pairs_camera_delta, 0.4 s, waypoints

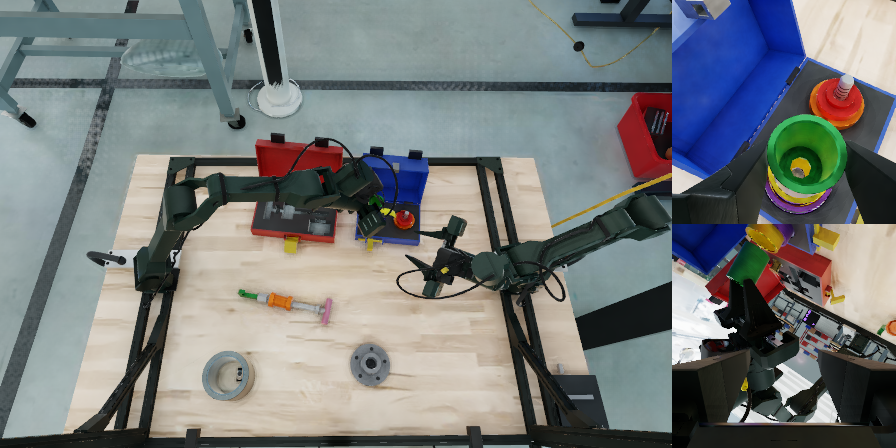R 182 49 907, -82 -34 47, -32 94 12, 55. L 98 -55 1004, 64 5 77, 41 82 -39, 40. Camera 1007, 1 -43 -90

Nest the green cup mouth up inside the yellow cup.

R: position x=+0 y=+0 z=+1 rotation rx=-0.1 ry=+0.8 rz=-0.5 grip=+1 | L: position x=+3 y=+4 z=+10 rotation rx=+0.3 ry=-0.3 rz=+0.1 grip=-40
